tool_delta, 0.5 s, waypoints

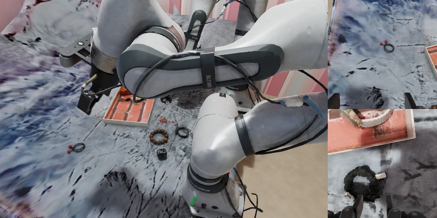R 33 718 978, 1 100 -1, 32 0 95, 37. L -198 379 461, -42 89 19, 40 -1 92, 89. Camera 767, 0 66 76, 100 0 0

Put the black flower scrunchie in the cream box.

R505498501500502500501 L500500500500500500501
